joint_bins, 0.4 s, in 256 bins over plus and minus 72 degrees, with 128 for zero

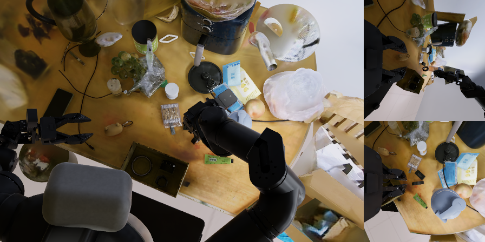R joints -114 -29 137 -107 165 -8 -46, 418 -117 146, 0 4 -100, -53 -85 -3, 12. L joints 36 25 21 -114 17 9 -62, 305 233 127, 50 -78 -37, -80 -58 14, 49. Camera 131 -184 1410, 24 9 -97, 37 -93 0

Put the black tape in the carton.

127 138 139 141 134 148 136 35 128 128 128 128 128 128 128 138
